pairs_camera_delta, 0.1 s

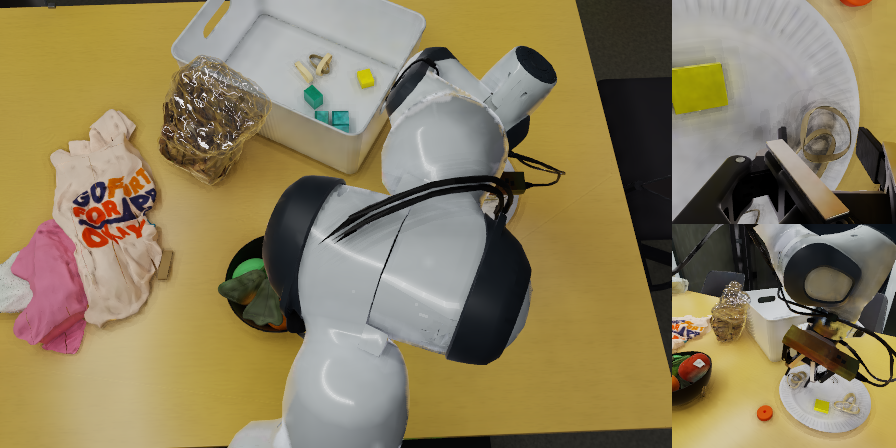R 154 -64 1094, -33 44 83, -92 2 -38, 55. Camera 1014, 0 -40 -92

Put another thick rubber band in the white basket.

position x=-5 y=+4 z=+0 rotation rx=+0.2 ry=+0.2 rz=-0.4 grip=+1
